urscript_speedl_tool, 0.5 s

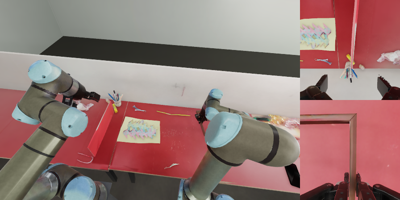R 423 869 571, 0 100 0, -100 0 -3, 13. L -300 530 478, 6 89 45, -99 0 13, 88. Camera 943, 3 74 67, 100 -3 0

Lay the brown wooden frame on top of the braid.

speedl(in_tool([0.011, 0.277, 0.000, 0.00, -0.01, 0.08]), a=5) # right
rq_move(255) # right
speedl(in_tool([0.000, 0.000, 0.000, 0.00, 0.00, 0.00]), a=5) # left
rq_move(0) # left
